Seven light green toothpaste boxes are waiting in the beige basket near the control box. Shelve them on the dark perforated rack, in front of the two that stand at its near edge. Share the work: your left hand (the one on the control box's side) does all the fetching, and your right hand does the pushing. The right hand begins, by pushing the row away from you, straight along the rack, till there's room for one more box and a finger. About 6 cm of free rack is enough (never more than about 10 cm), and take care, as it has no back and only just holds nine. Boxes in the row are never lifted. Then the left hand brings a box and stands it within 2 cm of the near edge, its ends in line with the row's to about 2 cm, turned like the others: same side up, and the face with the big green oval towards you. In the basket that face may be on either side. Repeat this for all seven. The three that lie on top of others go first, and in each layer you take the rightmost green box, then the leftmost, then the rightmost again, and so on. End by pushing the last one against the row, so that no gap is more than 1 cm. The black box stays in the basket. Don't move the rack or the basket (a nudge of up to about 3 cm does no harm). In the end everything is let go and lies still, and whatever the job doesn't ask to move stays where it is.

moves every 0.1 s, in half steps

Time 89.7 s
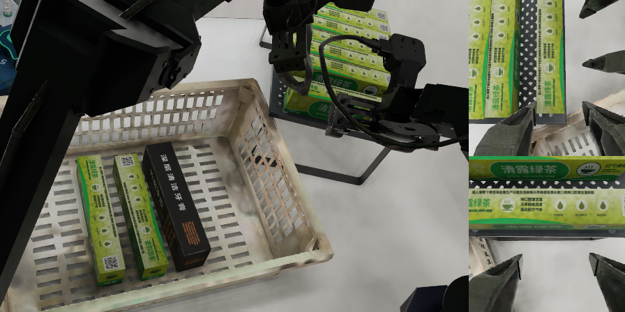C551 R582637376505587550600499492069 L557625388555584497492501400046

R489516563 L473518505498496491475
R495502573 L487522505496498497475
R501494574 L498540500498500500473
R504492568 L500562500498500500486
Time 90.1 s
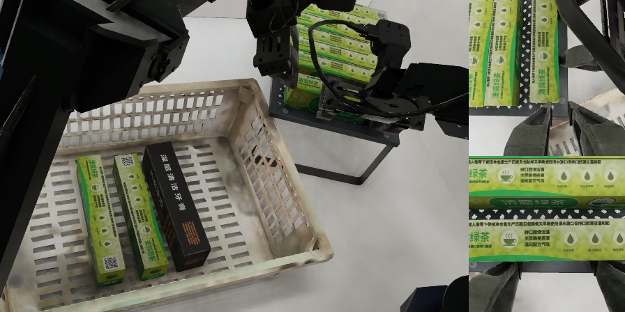C551 R581640386505587549600499492069 L555627389557582498493502400015

R501490543 L498580500496498501494
R500488522 L498592498495498503500
R498488510 L498586498
R496488507 L498578498
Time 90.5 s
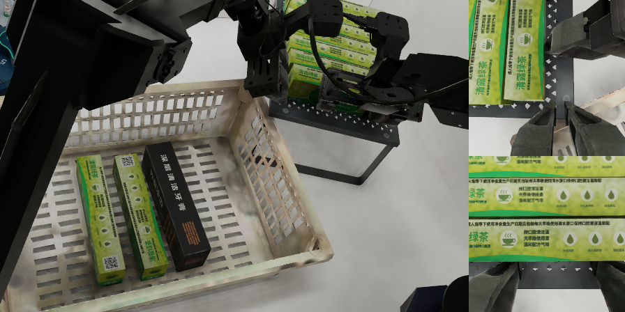C551 R582640390505587549600499492069 L554638389557582499494503400008

R496488507 L498556498494500501500
R497486516 L499538496494500501500
R500488520 L497532495493500503500
R503492525 L497534495493500503500
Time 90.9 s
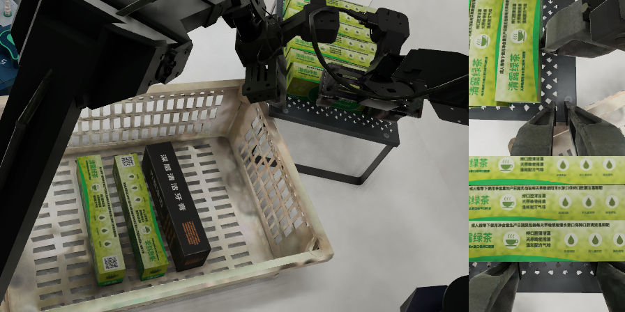C551 R581640392504587549600500492069 L555640389558581499494503400008

R502492529 L497534495493500503500
R504492531 L497532493495500503500
R503492523 L495532493495500505500
R503492523 L495530495495500505500
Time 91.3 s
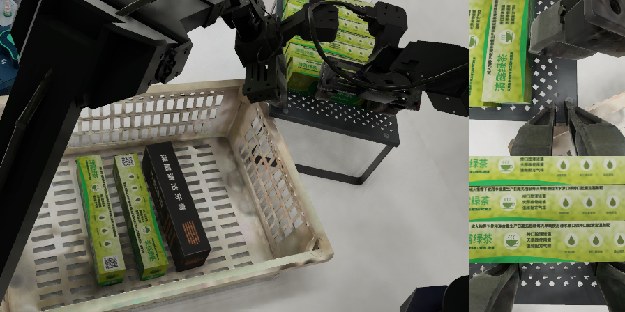C551 R581640395504587549600500492069 L555640390559581499495503400008

R503492523 L495532495495502505500
R503490525 L495530495495502505500
R505490526 L495526495495502505500
R505492524 L495528493495500505500
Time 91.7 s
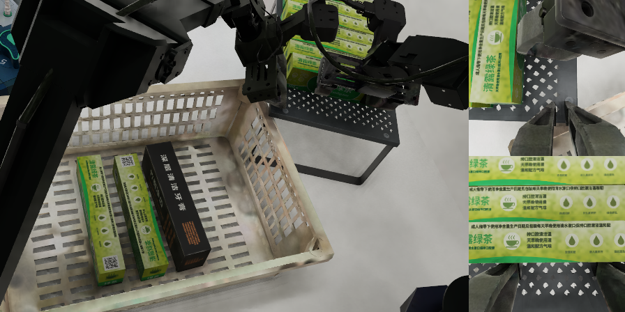C551 R581640397504587549600500492069 L555640390559581499494503400008

R505492517 L495528493
R505492513 L495530493
R504492509 L495528495
R502490509 L495528495
R502490509 L495528495
R504490509 L495528495
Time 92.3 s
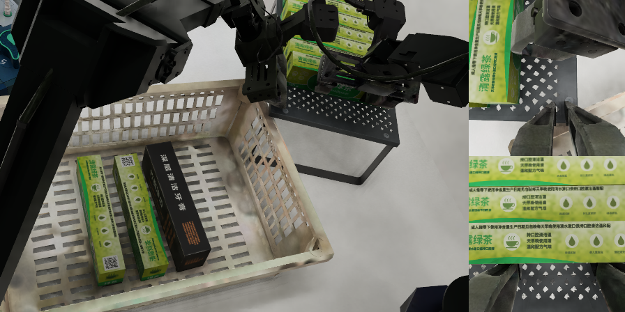C551 R582640398504587549600500492069 L555640390559581499494503400008

R504492509 L495528495
R503494507 L495528495
R502496502 L495528495
R500496502 L495528495
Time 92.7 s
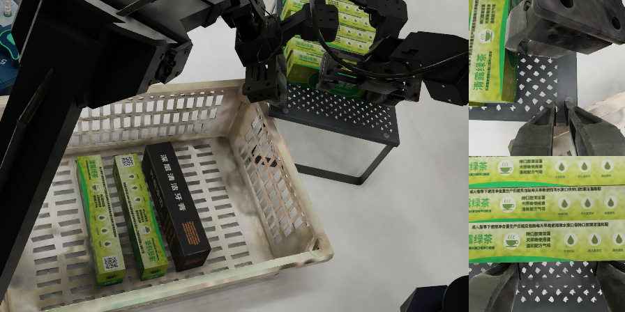C551 R582639399504587550600500492069 L555640390559581499494503400008

R500496502 L495528495
R500496502 L495528495
L495528495
L495528495
R505488485 L495506495
R508478471 L495484495
R516464440502502498500 L481450494497502504518
R520462412502500498500 L469414500500502502518
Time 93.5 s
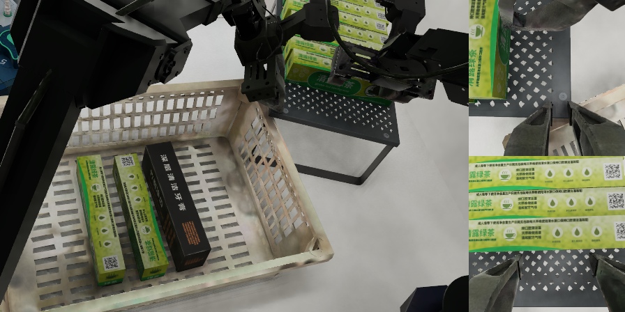C551 R585632395504584553599502490069 L553638388556583495493499400019

R518466404501498496500 L472416498502492500519
R513472407501498496500 L472436496504480499509
R516480413 L476464487504476501505
R516482413499498496500 L477476481502472500509
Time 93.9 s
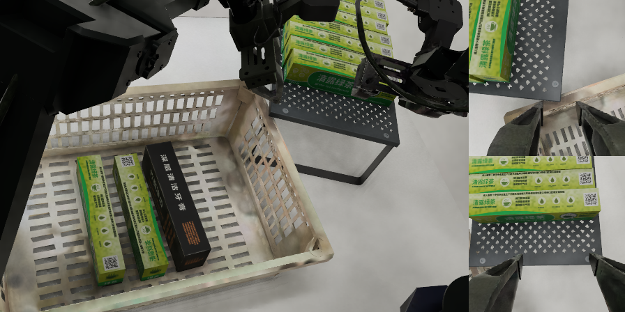C551 R588622382504582557599502489069 L549631386555583501504499400034

R518482414 L478476479502470500509
R515484417499498496500 L478476479502472500505
R516484420 L479480475502472500507
R517484418497498495500 L479482473502470500507
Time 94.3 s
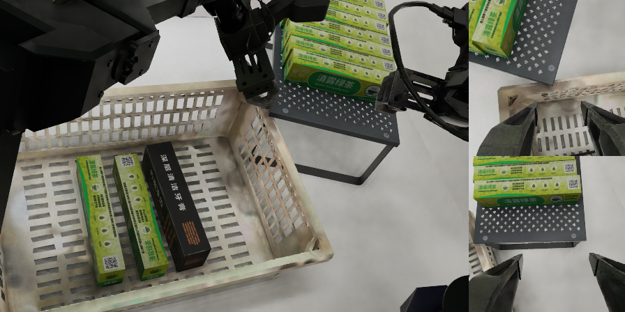C551 R591614370504580560599503489069 L544629382553584510522498403045

R515490427497498493500 L483486474502472502500
R513496437497498493500 L481486472502468502505
R511500445495498493500 L476490467500464502500
R508510463493498493500 L473492464500460502500
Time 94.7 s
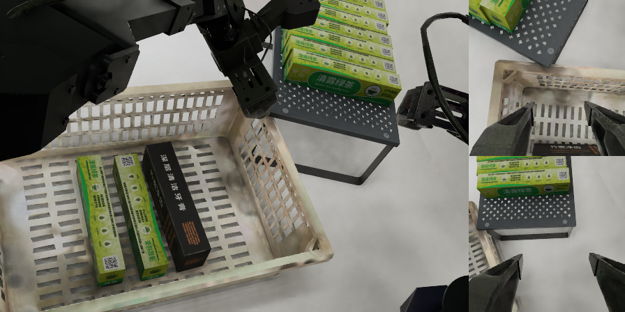C551 R593609361503578562599504489069 L539629376548586520543497410050

R502520480494496491500 L471496463500460502500
R502524490493498493500 L473498464500460502500
R500526492493498493500 L473502464500460502500
R500524492493498493500 L471504463500460502500
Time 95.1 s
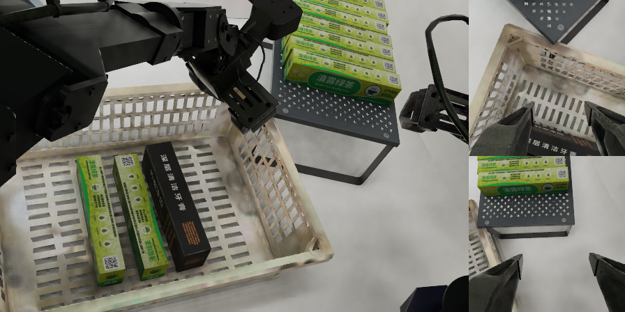C551 R593608360503578562599504489069 L534629370541587529563496423050

R500524492493498493500 L471504463500462502500
R499520494495498493500 L470504465500462502500
R499514496 L470506465500462502500
R498508498 L470508465500462502500
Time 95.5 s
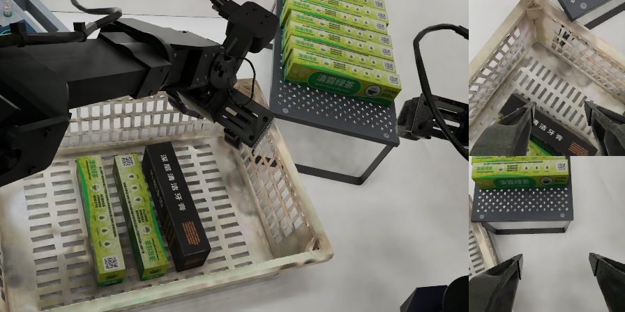C551 R593611359505580560599501490069 L528631363530588537584494445050

R500504498 L470508465498462502500
L470510465498462502500
L470510465498462502500
L471512463497464504500
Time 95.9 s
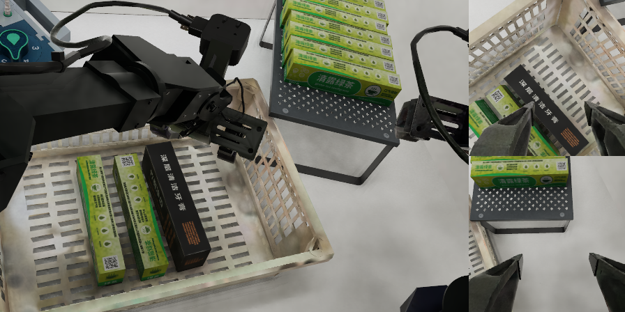C551 R593611359506580560600500490069 L523632356520589541595492470050

L471512463497464504500
L469516463497464504500
L467520463498464502500
L467528463498462502500
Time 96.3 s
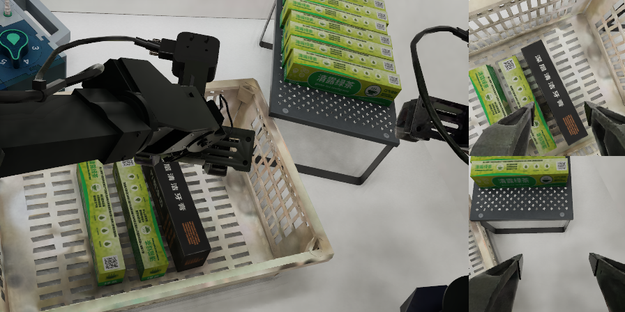C551 R593611359506580560600500490069 L517635350510590543599491496050

L467534463496462501500
L470542465495466503500
L471544470497470504500
L479540475497476504500
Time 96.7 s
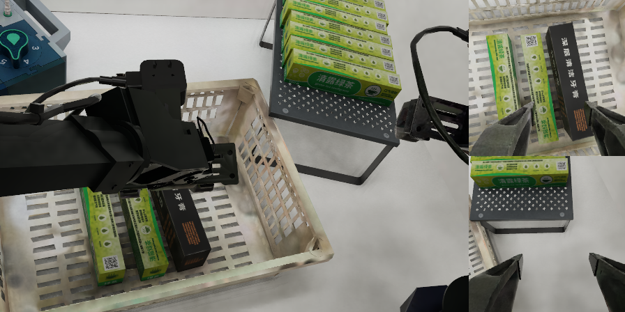C551 R593611359506580560600500490069 L513640344502591542598489517050

L482538480497484504500
L487536485497488504500
L488534487497492504500
L492530488497494504500
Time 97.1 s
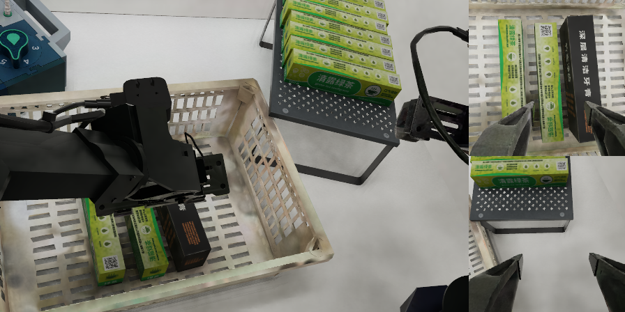C551 R593611359506580560600500490069 L511645342498591542595489528050

L492526490497494504500
L492524490497496504500
L494524491499496504500
L492526490497496504500
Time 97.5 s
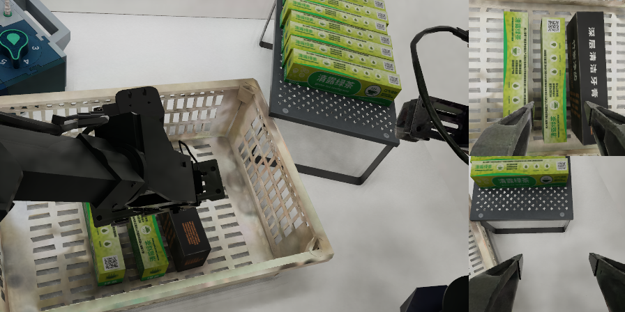C551 R593611359506580560600500490069 L510647341497591541594489532050

L495520493
L495514495
L495510497
L496510497
L496508497
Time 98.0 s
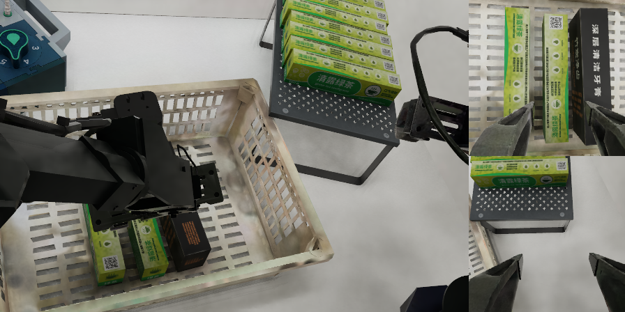C551 R593611359506580560600500490069 L510649340496591541594489533050

L495510497
L498506500
L498504498
hold
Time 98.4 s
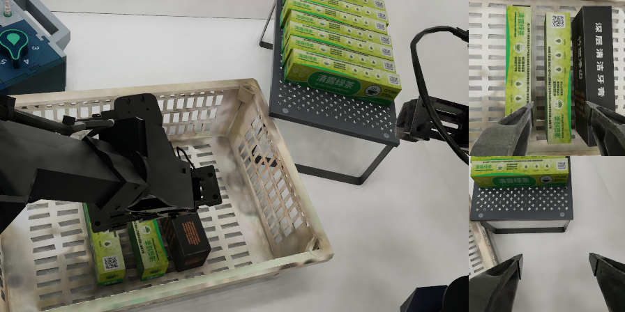C551 R593611359506580560600500490069 L509650340495591540594490533050

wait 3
L504530503
L505560503500498500500
L508552502
L506546499
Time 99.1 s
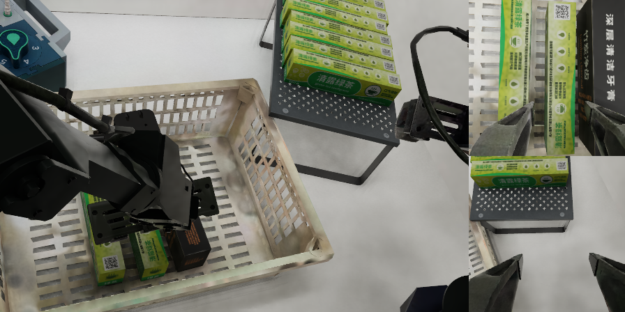C551 R593611359506580560600500490069 L510658340495592540593490535050

L508548502
L506546501
L504536501
L502522500502504502495
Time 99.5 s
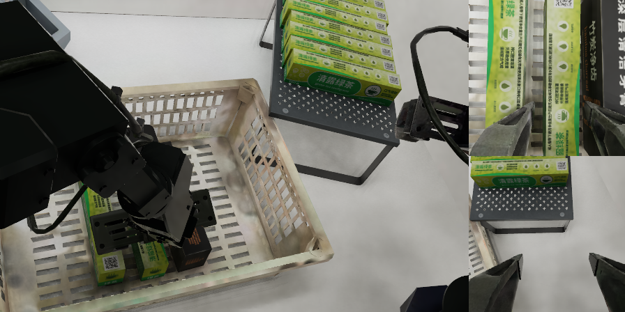C551 R593611359506580560600500490069 L511664340495592540593490535050

L502514498500502502495
L500508498500502500495
L500504500
L498502500500500500460
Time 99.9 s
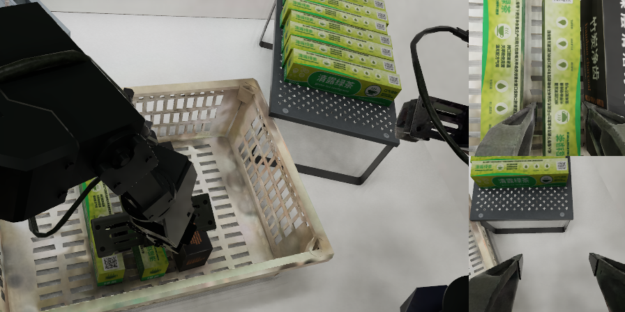C551 R593611359506580560600500490069 L511666340495591540594490533038

L498502500500500500460
L498502500500500500470
L498500500500500500475
L498500500500500500475
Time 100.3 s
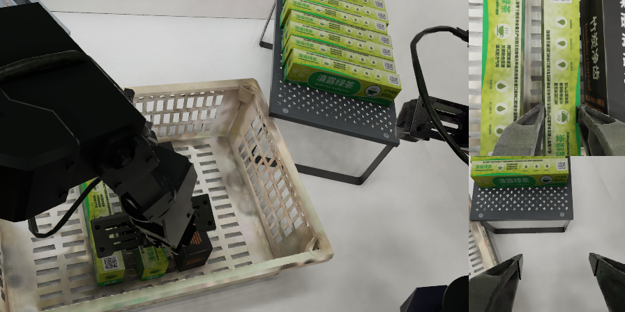C551 R593611359506580560600500490069 L511666340495591541594490533026

L500500500500500500475
L498488500
L496474499
L494442499
L493414503
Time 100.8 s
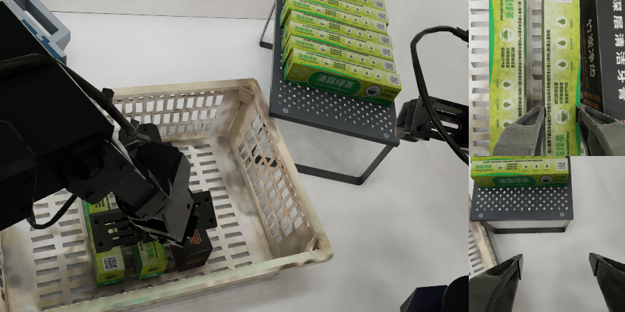C551 R593611359506580560600500490069 L511663339495592540595492531026

L494392501500494498490
L496382501501492496490
L501378506501492494490
L503382507501494494490
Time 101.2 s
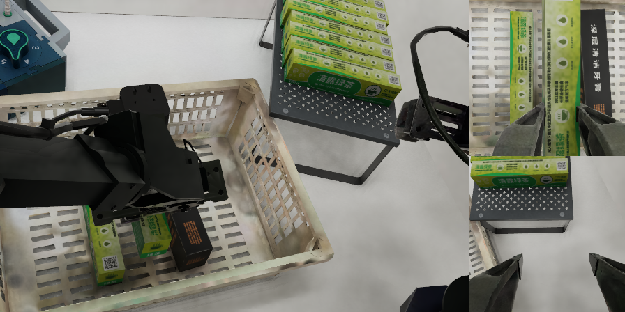C551 R593611359506580560600500490069 L509645339494592540595493532026

L503404507501496496490
L503424507
L504452509
L506470511503498496490
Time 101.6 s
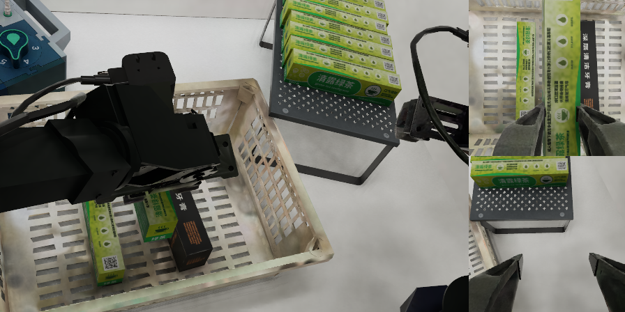C551 R593611359506580560600500490069 L509633338493592539594493533026

L506482511505498497490
L506486511505500497490
L506486511
L506486511
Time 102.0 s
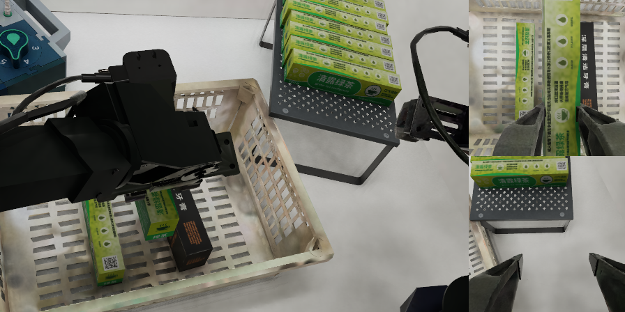C551 R593611359506580560600500490069 L509632339494592539594492533026

L504490509
L503492507
L502496502
hold
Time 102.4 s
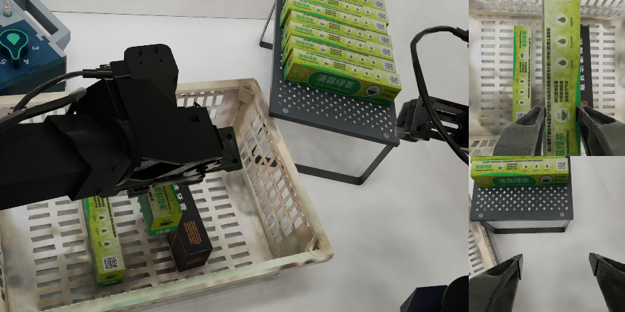C551 R593611359506580560600500490069 L510631340494591540594491533026

hold
hold
L505494505500506500490
L510488510500512500490
L521478517500524500490
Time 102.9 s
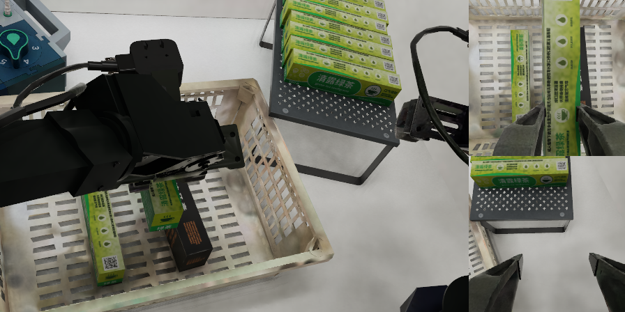C551 R593611359506580560600500490069 L511629341496591541596492527026

L530472522498532498490
L535466528498538498490
L537466528500538498490
L539470528498540500490
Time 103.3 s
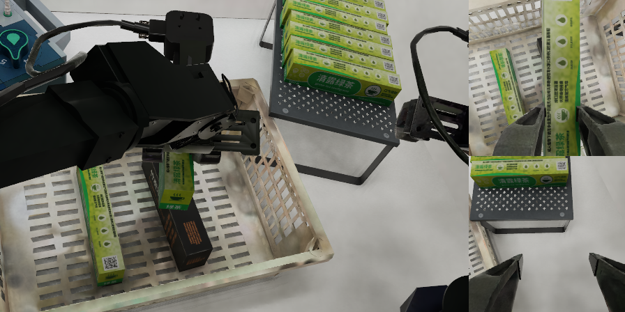C551 R593611359506580560600500490069 L515624345504591541599492507026

L543472531498540500490
L545476532498540498490
L543480531498540498490
L544484533498540498490
